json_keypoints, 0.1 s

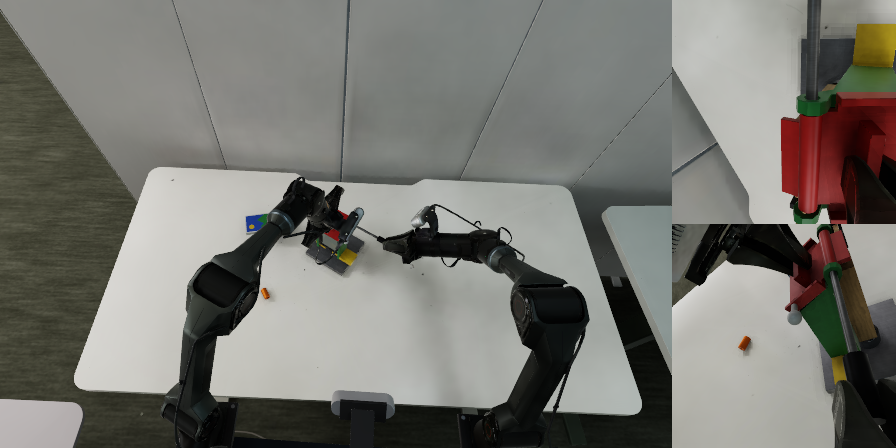R 405 -87 182, 22 86 -45, 75 -45 -49, 14. L 455 65 181, 31 -22 -93, -80 47 -38, 7. Camera -80 48 1042, 53 0 -85, 4 -100 3
{"right": {"points": [378.0, -190.2, 236.1, 392.0, -78.9, 190.2, 417.9, -94.4, 173.5]}, "left": {"points": [417.5, 90.9, 292.4, 444.0, 71.2, 176.2, 465.3, 58.6, 186.3]}}

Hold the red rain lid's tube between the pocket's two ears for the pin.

{"right": {"points": [380.7, -187.2, 236.4, 400.3, -79.2, 186.8, 415.3, -88.2, 177.2]}, "left": {"points": [417.5, 90.9, 292.4, 446.8, 69.6, 177.5, 462.7, 60.1, 185.1]}}
